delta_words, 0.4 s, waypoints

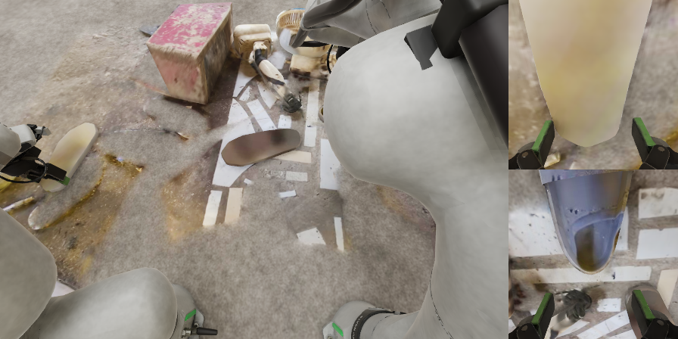R 225 573 544, -4 100 1, -15 0 -99, 90. L -650 681 311, 1 100 1, 100 -1 -10, 90. Camera 700, -4 90 44, 100 4 0

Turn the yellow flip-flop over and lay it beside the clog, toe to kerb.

R right 4 away 1 tipnear 1 cw 1 tipright 2 open 1 L left 4 down 13 away 13 tipnear 1 close 1
